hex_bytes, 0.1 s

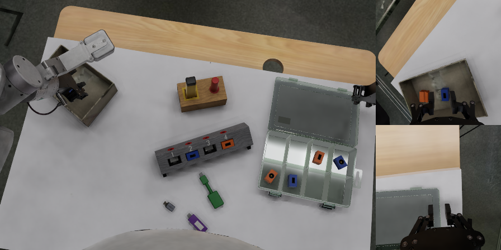R 390 894 285, 2 99 10, 98 0 -21, 20. L -240 847 318, 14 91 39, 56 26 -79, 27. Camera 944, 0 97 25, 100 0 0

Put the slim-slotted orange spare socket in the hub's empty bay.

7B47E27E67FC806818B528008008008008008009E2
